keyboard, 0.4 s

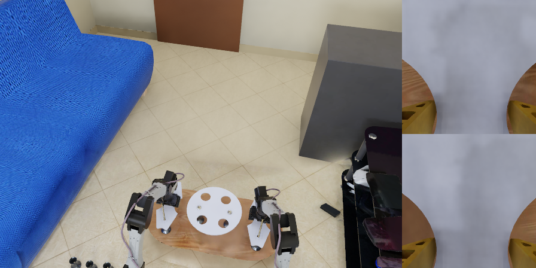R 302 1486 890, 5 97 25, 98 1 -22, 61. L -168 1486 987, 5 96 27, 98 0 -20, 61. Camera 1697, 0 70 71, 100 0 0

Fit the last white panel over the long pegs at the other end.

R> f13 w2 i1 x17 L> f11 w2 x17
